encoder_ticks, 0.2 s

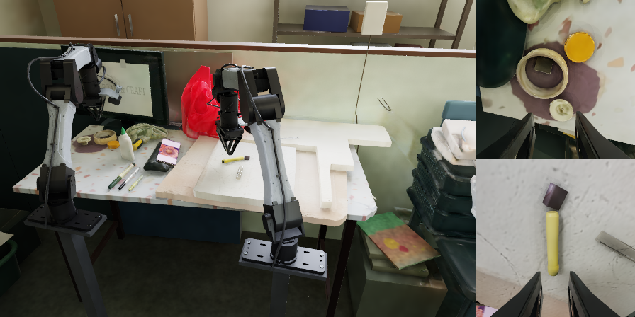R joints 33 124 111 -78 -1 88, 344 -83 98, -3 0 -100, -82 -57 2, 27. L joints 20 135 136 -86 0 89, 444 467 126, 8 3 -100, -93 -35 -8, 40. Camera -603 -332 630, 84 19 -50, 23 -97 1
2425,3454,3306,1157,2036,3054,27,2270,3585,3594,1068,2047,3060,40

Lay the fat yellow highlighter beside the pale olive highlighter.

2415,3444,3300,1167,2046,3056,27,2270,3585,3594,1068,2047,3060,39
